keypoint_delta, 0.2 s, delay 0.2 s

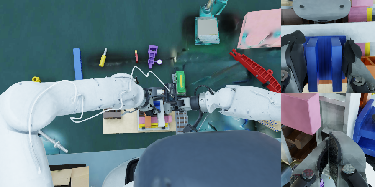R 101 980 205, -88 47 -2, -47 -88 -2, 0. L 64 939 203, 50 86 1, 3 0 -100, 35. Camera 1050, 0 97 26, 100 0 0

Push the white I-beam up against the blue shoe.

R496500500501500499501500499 L500500500500501506501500494
